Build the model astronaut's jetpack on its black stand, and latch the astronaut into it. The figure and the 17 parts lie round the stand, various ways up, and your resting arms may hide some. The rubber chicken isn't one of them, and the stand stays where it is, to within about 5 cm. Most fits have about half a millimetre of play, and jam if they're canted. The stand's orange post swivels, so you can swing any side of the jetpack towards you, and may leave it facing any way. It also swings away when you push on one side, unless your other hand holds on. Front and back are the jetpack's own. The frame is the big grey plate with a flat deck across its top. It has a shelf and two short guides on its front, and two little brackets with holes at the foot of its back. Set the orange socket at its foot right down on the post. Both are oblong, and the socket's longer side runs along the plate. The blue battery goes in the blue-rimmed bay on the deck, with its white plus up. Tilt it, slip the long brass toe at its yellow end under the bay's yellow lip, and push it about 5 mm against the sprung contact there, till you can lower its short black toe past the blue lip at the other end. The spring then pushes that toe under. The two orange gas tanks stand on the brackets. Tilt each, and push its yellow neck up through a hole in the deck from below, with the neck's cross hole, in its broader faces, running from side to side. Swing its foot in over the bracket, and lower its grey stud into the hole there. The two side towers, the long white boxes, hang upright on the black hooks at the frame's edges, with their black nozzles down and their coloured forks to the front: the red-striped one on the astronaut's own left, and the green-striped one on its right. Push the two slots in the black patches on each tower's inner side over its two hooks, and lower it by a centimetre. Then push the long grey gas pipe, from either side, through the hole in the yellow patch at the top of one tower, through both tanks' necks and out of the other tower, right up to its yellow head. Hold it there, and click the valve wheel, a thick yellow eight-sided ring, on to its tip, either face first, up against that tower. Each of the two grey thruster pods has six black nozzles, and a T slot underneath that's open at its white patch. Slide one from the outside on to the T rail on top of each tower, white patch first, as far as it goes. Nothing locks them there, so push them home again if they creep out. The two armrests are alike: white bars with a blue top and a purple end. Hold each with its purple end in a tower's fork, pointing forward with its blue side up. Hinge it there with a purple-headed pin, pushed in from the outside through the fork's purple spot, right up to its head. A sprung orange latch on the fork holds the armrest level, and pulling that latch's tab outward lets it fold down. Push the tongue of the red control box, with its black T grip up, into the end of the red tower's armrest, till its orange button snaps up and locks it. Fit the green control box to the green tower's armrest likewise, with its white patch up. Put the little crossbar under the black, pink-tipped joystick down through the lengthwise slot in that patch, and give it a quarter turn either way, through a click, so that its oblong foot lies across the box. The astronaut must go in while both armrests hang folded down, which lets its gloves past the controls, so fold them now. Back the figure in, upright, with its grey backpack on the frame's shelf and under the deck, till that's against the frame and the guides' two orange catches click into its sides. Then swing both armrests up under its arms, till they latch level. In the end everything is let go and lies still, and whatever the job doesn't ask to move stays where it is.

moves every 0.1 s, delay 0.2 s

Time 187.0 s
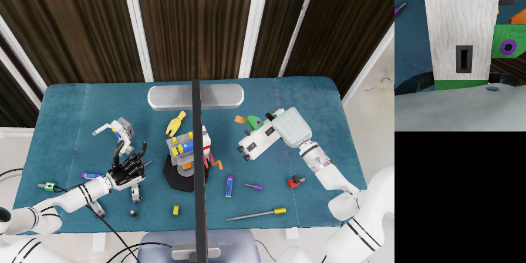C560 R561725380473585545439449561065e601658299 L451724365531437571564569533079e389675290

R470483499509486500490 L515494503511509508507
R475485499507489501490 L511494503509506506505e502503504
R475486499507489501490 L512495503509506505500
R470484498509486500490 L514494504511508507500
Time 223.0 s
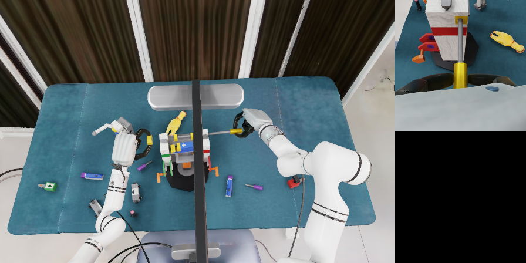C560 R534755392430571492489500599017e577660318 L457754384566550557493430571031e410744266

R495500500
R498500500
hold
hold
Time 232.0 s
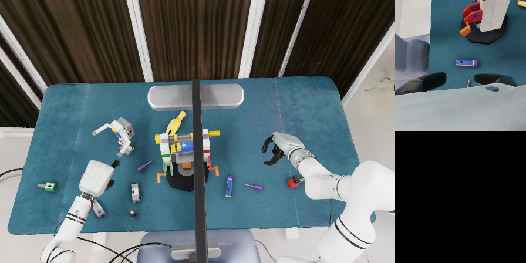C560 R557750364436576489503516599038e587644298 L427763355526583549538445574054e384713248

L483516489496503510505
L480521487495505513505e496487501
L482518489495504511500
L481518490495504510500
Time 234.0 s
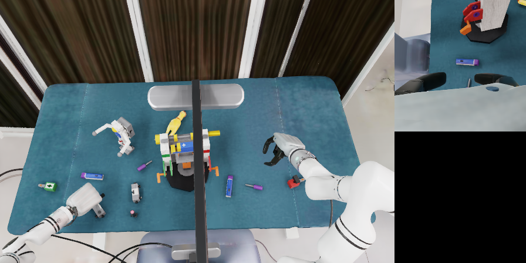C560 R557750364436576489503516599038e587643297 L400797341485597522576497565055e381703262

L500507500499503501500
L500505499
L501502500
L502501499
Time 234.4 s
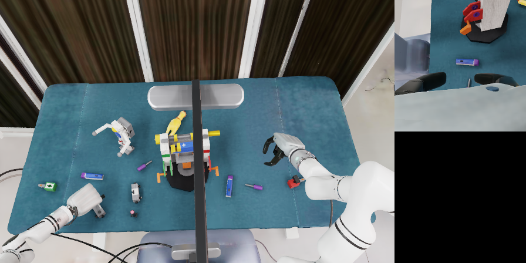C560 R557750364436576489503516599038e587643297 L399800341484597520578499563055e381705264

L502501499
L502501499
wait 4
L499509501
L497515502500499500500
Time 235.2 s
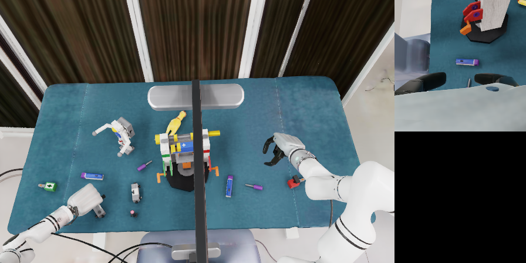C560 R557750364436576489503516599038e587643297 L400800341484597520578499563056e381705265

L498514502
L499511503
L499510503
L499509503
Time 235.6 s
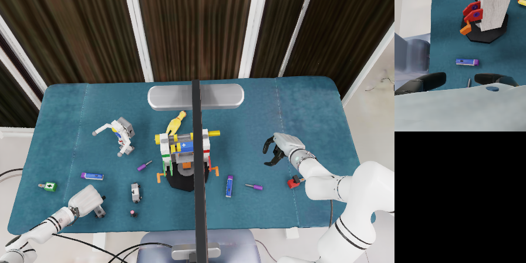C560 R557750364436576489503516599038e587643297 L399805341484597520577500563056e383709266

L500505502
L500504502
L499506501
L499507501
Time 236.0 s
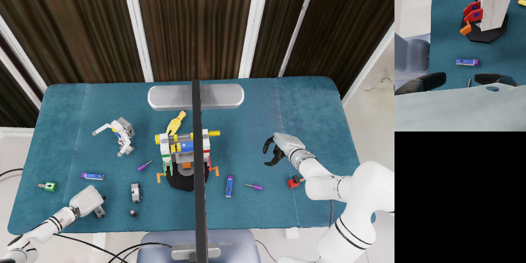C560 R557750364436576489503516599038e587643297 L398808342484597520577499563056e384713268

L499507502
L500504502
L500502501500500501460
L500500500500500501460
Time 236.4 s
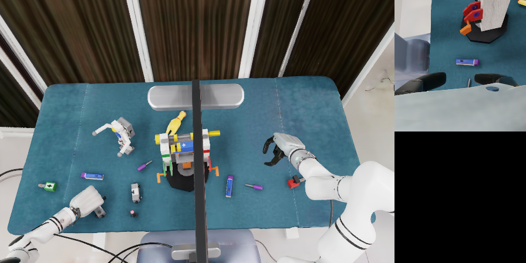C560 R557750364436576489503516599038e587643297 L398810342484597520577500563056e385715269

L500499500500500500463
L498499501500500500470
L498499501500500500470
L499500500501500500470
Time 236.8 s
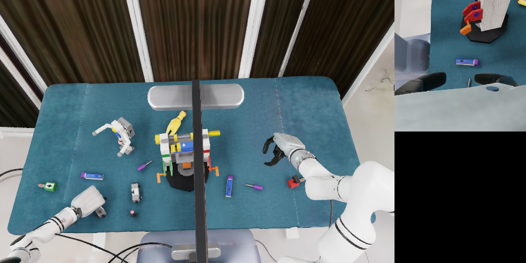C560 R557750364436576489503516599039e587643297 L398811343484597520578500563036e385716269

hold
hold
hold
hold
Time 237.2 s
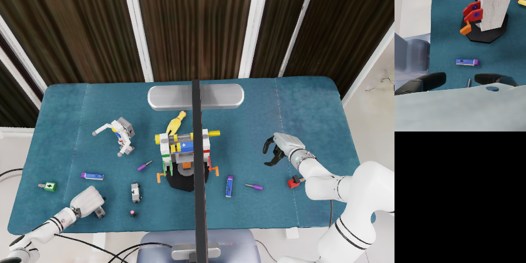C560 R557750364436576489503516599039e587643297 L398811343484597520578500563036e385715269

L500489501
L500478500
L503460503503500501490
L507449505505500502490
L516447510503503501490
L521450513500505502490
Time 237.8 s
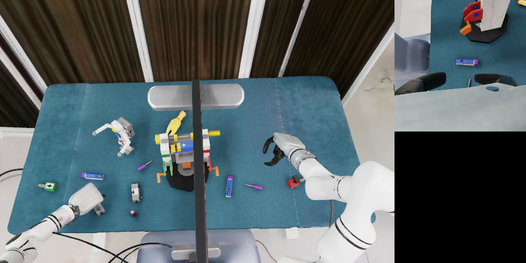C560 R557750364436576489503516599039e587643297 L400800343484596523578498563036e382706266

L526452518500507503490
L528452520501508503490e501465509
L528454521501508502490e503469511
L528455522502508502490
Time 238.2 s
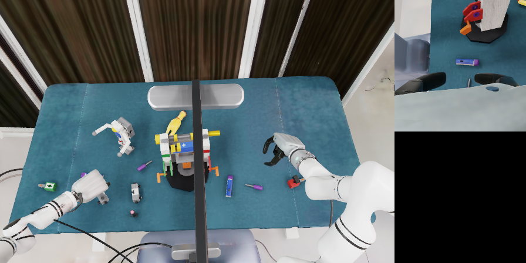C560 R557750364436576489503516599039e587643297 L409780349484596524582499557036e380690266

L529456523502509502490
L530457524502510502490
L531458526502510502490
L531460526502510502490
